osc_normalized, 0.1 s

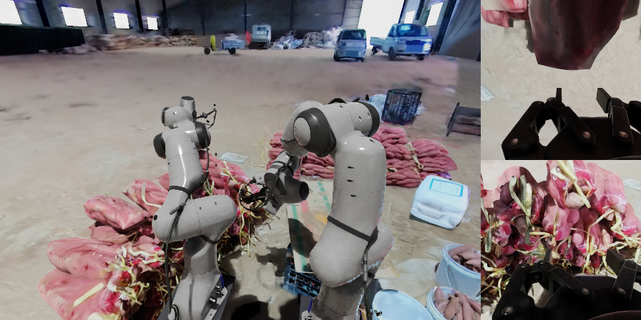R 427 162 185, 43 74 -52, 81 -57 -14, 88. L 731 652 267, 21 22 -95, -86 51 -7, 62. Camera -520 -73 883, 86 25 -45, 28 -96 0

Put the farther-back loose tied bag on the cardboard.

[-0.003, 0.010, -0.001, 0.007, 0.006, -0.006, -0.99, 0.015, -0.008, -0.005, 0.005, 0.001, -0.021, -0.39]
